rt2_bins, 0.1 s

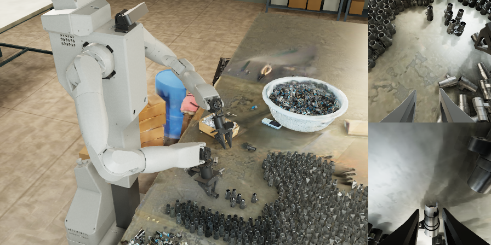R 557 -166 17, 26 -11 -96, 39 92 0, 32. L 571 53 130, 49 -51 -71, -72 -69 -1, 30. Camera 899 -1446 1310, -29 77 -56, 94 35 0

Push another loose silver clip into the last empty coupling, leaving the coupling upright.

0 128 128 128 128 128 129 181 128 128 128 128 128 128 167
